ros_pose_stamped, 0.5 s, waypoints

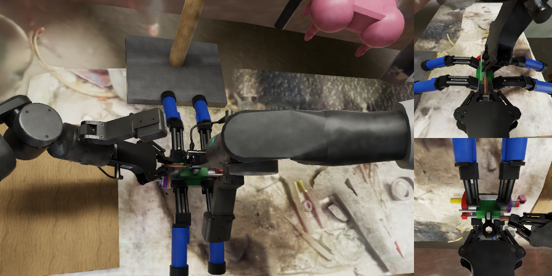R 392 8 118, 28 -2 -96, 2 100 -1, 26. L 396 64 97, 0 -87 -49, -100 1 0, 11. Camera 154 193 707, 43 -30 -85, -11 -95 28
right_pose: {position: {x: 0.3923, y: 0.0080, z: 0.1179}, orientation: {x: 0.007, y: 0.990, z: -0.008, w: 0.144}}
right_gripper: {position: 0.0259}
left_pose: {position: {x: 0.3957, y: 0.0635, z: 0.0971}, orientation: {x: 0.608, y: -0.613, z: 0.356, w: 0.357}}
left_gripper: {position: 0.0112}

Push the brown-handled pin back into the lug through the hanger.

right_pose: {position: {x: 0.3922, y: 0.0082, z: 0.1179}, orientation: {x: 0.008, y: 0.990, z: -0.008, w: 0.143}}
right_gripper: {position: 0.0000}
left_pose: {position: {x: 0.3957, y: 0.0525, z: 0.0981}, orientation: {x: 0.606, y: -0.613, z: 0.358, w: 0.359}}
left_gripper: {position: 0.0000}
